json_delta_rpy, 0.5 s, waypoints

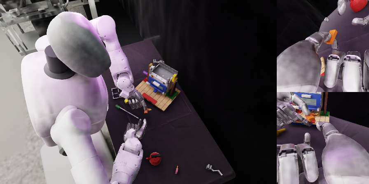R 315 -147 107, 72 67 17, 36 -57 74, 29, tips -51 -75 196, -47 -111 196, -27 -77 96, -7 -80 91, 11 -88 81. L 362 -98 111, 5 -100 -2, 4 2 -100, 8, tips -43 86 189, -44 101 189, -27 77 97, -6 80 92, 12 87 83. Camera 120 -559 1063, 22 52 -83, 92 -40 -1

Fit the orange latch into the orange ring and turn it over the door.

{"right": {"position": {"x": 10.2, "y": -6.0, "z": 0.7}, "rotation": {"roll": 13.0, "pitch": 20.4, "yaw": -2.6}, "grip": 0.33, "index": {"index_x": 0.0, "index_y": 0.1, "index_z": 0.0}, "middle": {"middle_x": 0.1, "middle_y": 0.1, "middle_z": 0.1}, "ring": {"ring_x": 0.0, "ring_y": -0.1, "ring_z": -0.1}, "little": {"little_x": 0.0, "little_y": -0.1, "little_z": 0.0}}, "left": {"position": {"x": 2.2, "y": -21.5, "z": -0.4}, "rotation": {"roll": 4.5, "pitch": -23.0, "yaw": -12.1}, "grip": 0.00, "thumb": {"thumb_x": -0.1, "thumb_y": -0.2, "thumb_z": 0.1}, "index": {"index_x": -0.2, "index_y": 0.5, "index_z": 0.3}, "little": {"little_x": -0.1, "little_y": 0.1, "little_z": -0.1}}}
